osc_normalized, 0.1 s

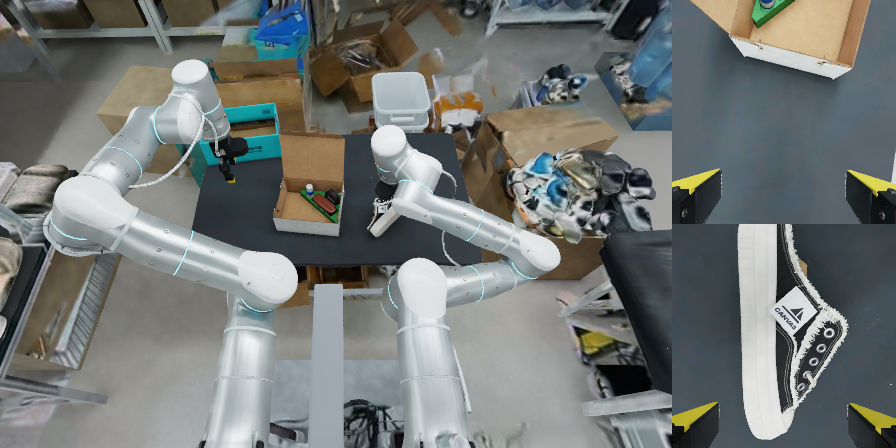R 720 -228 166, 28 -19 -94, 70 71 6, 85. L 739 392 270, 0 0 -100, -99 -12 0, 85. Camera -117 -18 1266, 53 2 -85, 0 -100 -2

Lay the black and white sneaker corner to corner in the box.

[0.012, -0.012, -0.034, 0.000, 0.000, 0.000, -1.00, 0.000, 0.000, 0.000, 0.000, 0.000, 0.000, -0.99]
